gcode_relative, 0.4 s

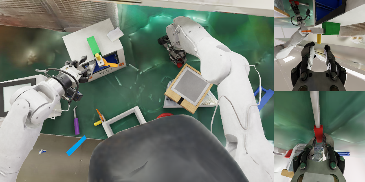R 453 -337 17, -26 -4 -97, 18 -98 -1, 21. L 482 67 326, 47 -77 -43, 85 52 0, 30. Camera 179 -8 1038, 19 -7 -98, -34 -94 0

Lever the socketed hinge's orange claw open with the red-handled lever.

T1 G91 G1 X-0.7 Y0.3 Z-0.1 A0.0 B0.0 C0.0 S0.0
T2 G91 G1 X0.0 Y0.0 Z0.0 A0.0 B0.0 C0.0 S30.4
